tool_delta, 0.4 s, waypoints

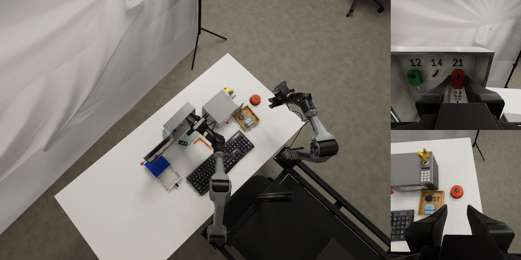R 429 1234 549, -32 86 41, 80 1 60, 39. L -51 1225 437, -73 7 68, 68 -1 73, 25. Camera 1434, -1 96 28, 100 1 0

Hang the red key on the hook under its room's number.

R512456516507500486513 L498500506500500502489
